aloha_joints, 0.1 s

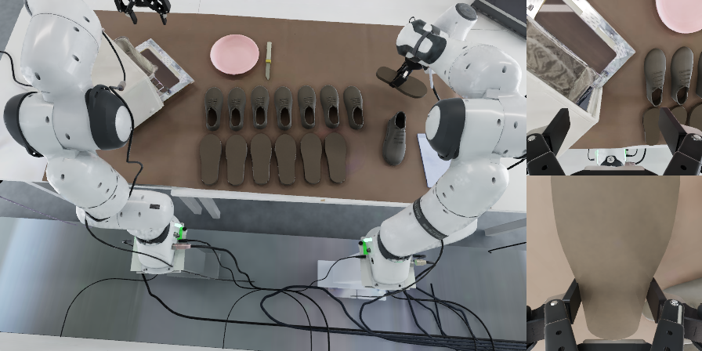R joints 18 10 -25 -119 20 132 100, 590 -430 82, 8 17 -98, -88 48 1, 64. L joints -4 2 1 -90 -2 89 1, 555 409 332, -8 -3 -100, 0 -100 3, 88. Camera -180 20 1085, 33 2 -94, 6 -100 0
[-0.067, 0.039, 0.009, -1.566, -0.040, 1.547, 0.012, 1.00, 0.306, 0.182, -0.432, -2.079, 0.356, 2.297, 1.751, 0.72]

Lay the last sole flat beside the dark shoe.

[-0.067, 0.039, 0.009, -1.566, -0.040, 1.547, 0.012, 1.00, 0.300, 0.090, -0.415, -2.166, 0.327, 2.272, 1.514, 0.28]
